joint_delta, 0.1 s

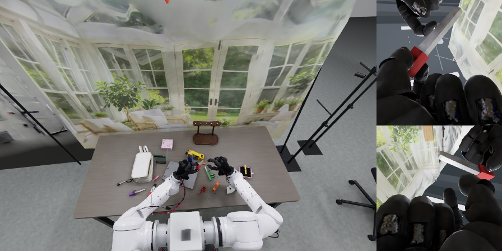R joints -76 -46 50 -75 -62 -48 -80, 402 -154 291, -4 100 2, -59 -1 -81, 17, tips -14 -137 204, -3 -155 195, -10 -118 108, 4 -116 106, 15 -113 97. L joints 71 -72 -36 -76 58 -29 66, 370 -86 310, -19 -97 14, 60 0 80, 13, tips -8 146 195, -1 153 180, -8 128 111, 4 125 96, 20 119 86. Camera -103 -8 1268, 65 -3 -76, -5 -100 -1

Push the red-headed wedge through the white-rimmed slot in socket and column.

R500501500499500500500507i500500500l500500500 L500500500500500500500487t500500500i500500500m500500500
